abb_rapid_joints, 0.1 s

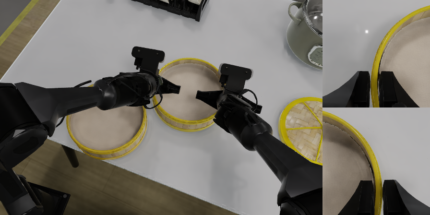R joints 34 111 -69 -49 23 76, 415 -76 68, 62 3 -78, 5 -100 0, 8. L joints -34 110 -65 53 29 -82, 404 130 68, 62 4 -79, 6 -100 0, 8. Camera 17 -22 737, 42 14 -90, 32 -95 0
T_ROB_R: MoveAbsJ [34.3,110.9,-69.5,-48.8,23.4,76.3], vmax, fine, tool0;
T_ROB_R: g_MoveTo 7.7;
T_ROB_L: MoveAbsJ [-34.0,109.7,-65.1,53.0,29.2,-81.9], vmax, fine, tool0;
T_ROB_L: g_MoveTo 8.4;

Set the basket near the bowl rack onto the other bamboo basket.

T_ROB_R: MoveAbsJ [34.2,107.8,-72.5,-40.8,28.0,67.4], vmax, fine, tool0;
T_ROB_R: g_MoveTo 0.0;
T_ROB_L: MoveAbsJ [-34.0,106.4,-68.4,44.3,33.8,-71.9], vmax, fine, tool0;
T_ROB_L: g_MoveTo 0.0;
